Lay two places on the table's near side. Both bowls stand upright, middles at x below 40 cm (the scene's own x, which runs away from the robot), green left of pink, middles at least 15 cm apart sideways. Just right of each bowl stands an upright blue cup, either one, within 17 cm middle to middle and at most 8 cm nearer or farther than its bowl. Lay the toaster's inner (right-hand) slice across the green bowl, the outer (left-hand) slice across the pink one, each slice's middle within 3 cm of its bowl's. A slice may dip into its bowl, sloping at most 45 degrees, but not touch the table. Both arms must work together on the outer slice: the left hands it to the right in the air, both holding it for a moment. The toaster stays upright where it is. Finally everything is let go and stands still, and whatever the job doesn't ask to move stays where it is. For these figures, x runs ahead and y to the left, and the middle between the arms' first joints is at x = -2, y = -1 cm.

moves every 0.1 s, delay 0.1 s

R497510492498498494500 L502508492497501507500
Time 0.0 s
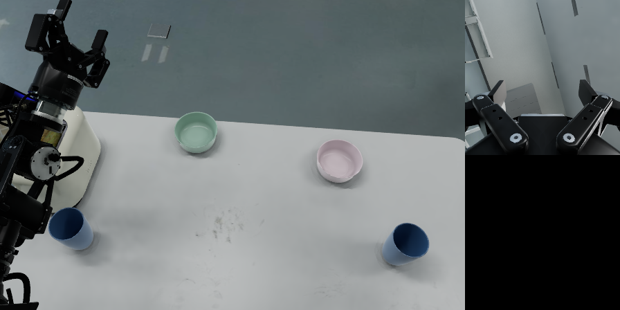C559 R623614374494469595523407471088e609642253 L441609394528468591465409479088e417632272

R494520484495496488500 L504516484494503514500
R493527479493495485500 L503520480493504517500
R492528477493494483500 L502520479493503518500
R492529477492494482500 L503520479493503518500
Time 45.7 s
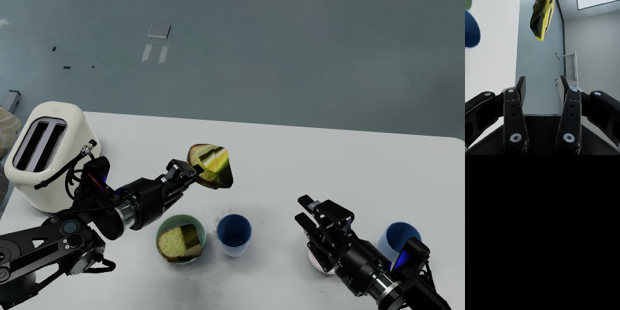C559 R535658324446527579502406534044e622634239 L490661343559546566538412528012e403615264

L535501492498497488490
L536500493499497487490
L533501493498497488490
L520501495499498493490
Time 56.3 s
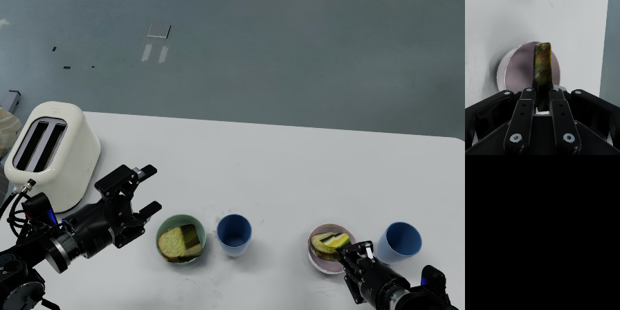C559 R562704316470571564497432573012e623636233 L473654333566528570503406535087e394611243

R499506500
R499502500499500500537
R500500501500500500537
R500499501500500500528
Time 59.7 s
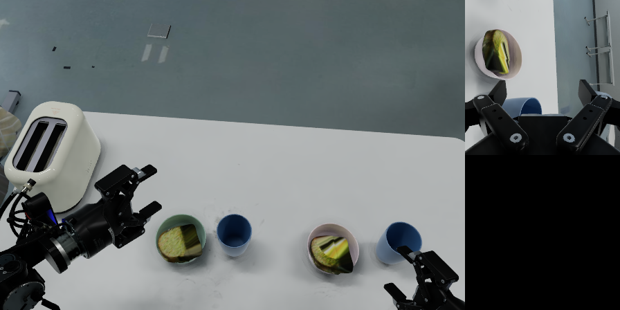C559 R578678305462547580508416554087e632607215 L473654333566528570503406535087e394611243

hold
hold
hold
hold
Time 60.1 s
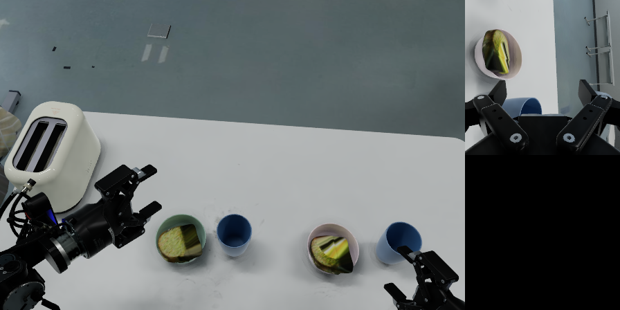C559 R578678305462547580508416554087e632607215 L473654333566528570503406535087e394611243

done
